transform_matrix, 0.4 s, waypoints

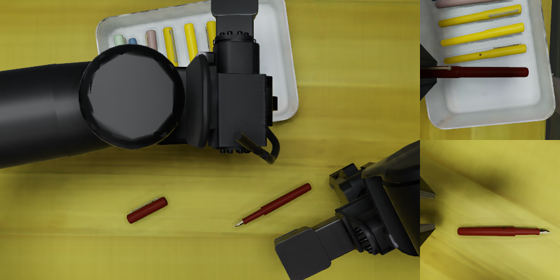R 236 -178 43, 0 0 -100, 88 47 0, 31. L 352 -24 86, 2 -6 -100, 1 -100 6, 13. Camera 300 2 698, 2 2 -100, 0 -100 -2
right matrix: -0.472 0.882 -0.004 0.236 0.882 0.472 0.002 -0.178 0.004 -0.003 -1.000 0.043; gripper: 0.031
left matrix: 1.000 0.009 0.023 0.352 0.010 -0.998 -0.055 -0.024 0.022 0.055 -0.998 0.086; gripper: 0.013

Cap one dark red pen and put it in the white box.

right matrix: -0.472 0.881 -0.003 0.236 0.881 0.472 0.003 -0.178 0.004 -0.001 -1.000 0.043; gripper: 0.032
left matrix: 0.995 0.096 0.025 0.360 0.097 -0.995 -0.029 -0.033 0.023 0.031 -0.999 0.086; gripper: 0.000
